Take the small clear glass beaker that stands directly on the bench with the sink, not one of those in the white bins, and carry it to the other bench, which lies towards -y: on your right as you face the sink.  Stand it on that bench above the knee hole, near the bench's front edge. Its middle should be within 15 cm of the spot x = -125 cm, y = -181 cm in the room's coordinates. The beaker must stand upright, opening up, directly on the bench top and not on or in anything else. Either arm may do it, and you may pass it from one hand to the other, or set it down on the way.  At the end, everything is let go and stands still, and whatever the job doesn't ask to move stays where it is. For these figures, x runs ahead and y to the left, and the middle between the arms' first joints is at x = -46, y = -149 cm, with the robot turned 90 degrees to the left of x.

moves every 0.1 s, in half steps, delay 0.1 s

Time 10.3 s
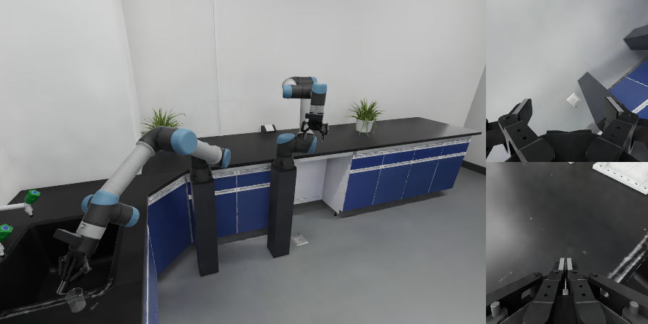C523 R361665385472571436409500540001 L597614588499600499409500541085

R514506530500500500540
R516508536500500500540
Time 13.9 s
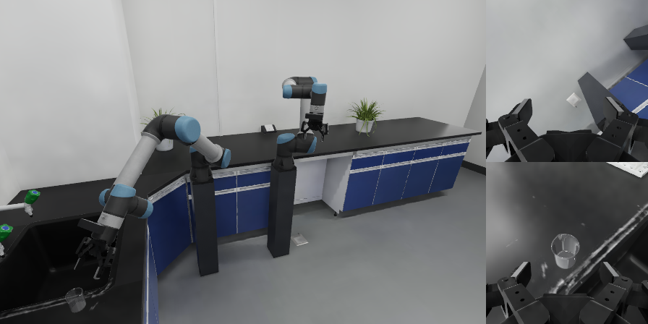C523 R368669401472571436409500540084 L597614588499600499409500541085

R458612401
R468596423
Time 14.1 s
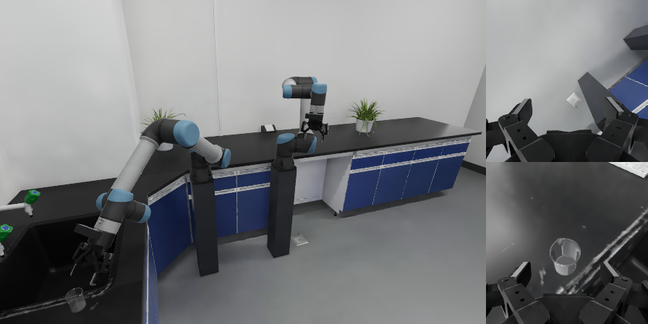C523 R366674395472571435409500540084 L597614588499600499409500541085

R480570450
R490544474
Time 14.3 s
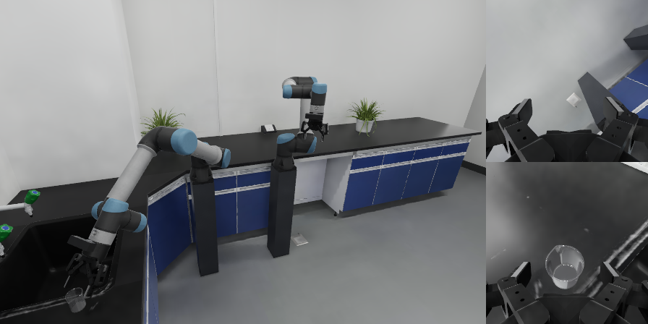C523 R364679390472571435409500540084 L597614588499600499409500541085

R496528486
R500520494
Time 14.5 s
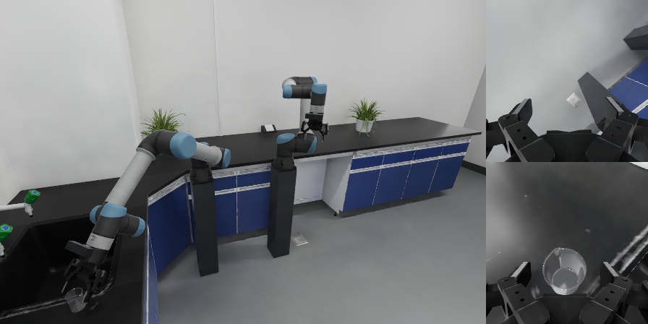C523 R363681389472571435409500540084 L597614588499600499409500541085

R501514498
R502508501
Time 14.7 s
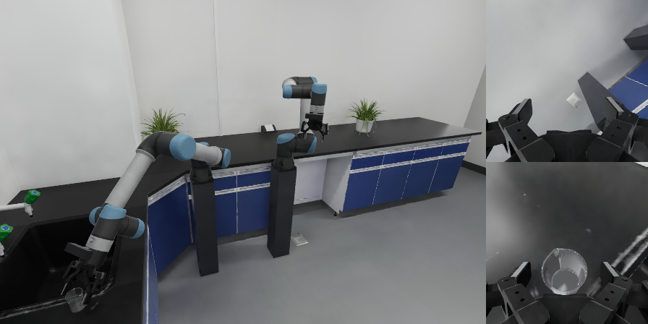C523 R363682388472571436409500540084 L597614588499600499409500541085

R502504501
hold
